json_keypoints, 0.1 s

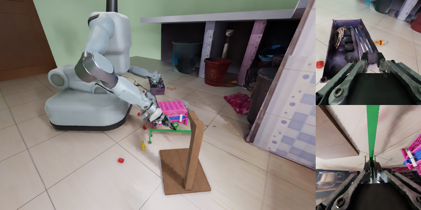R 425 -333 112, 70 -2 -71, 3 100 0, 9. L 327 469 140, 23 83 -52, 97 -19 13, 18. Camera 328 -1060 712, -2 87 -49, 100 3 0
{"right": {"points": [340.6, -330.0, 197.3, 424.7, -347.3, 112.2, 425.6, -318.3, 112.1]}, "left": {"points": [299.2, 369.7, 201.6, 345.2, 465.1, 142.1, 307.9, 472.2, 137.1]}}

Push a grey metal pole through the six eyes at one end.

{"right": {"points": [340.5, -330.0, 197.3, 424.7, -342.8, 112.2, 425.4, -322.8, 112.2]}, "left": {"points": [304.3, 400.4, 208.1, 334.0, 492.5, 134.7, 296.7, 492.4, 129.1]}}
